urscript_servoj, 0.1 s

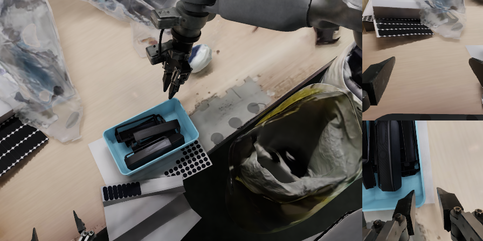R joints 29 48 -80 63 44 -21 -70, 541 -190 82, -15 40 -90, 97 -12 -22, 29. L joints 100 -72 -30 -128 -11 12 1, 410 203 108, 94 -17 -30, -18 -98 -1, 88. Camera 133 59 961, 33 -24 -91, -58 -81 0
servoj([0.4986, 0.8459, -1.4019, 1.1062, 0.7595, -0.3726, -1.2205]) # right
rq_move(170) # right
servoj([1.7472, -1.2520, -0.5169, -2.2325, -0.1990, 0.2092, 0.0088]) # left
rq_move(0) # left

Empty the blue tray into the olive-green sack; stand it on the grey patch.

servoj([0.4624, 0.8606, -1.4013, 1.1058, 0.7665, -0.3709, -1.1891]) # right
rq_move(179) # right
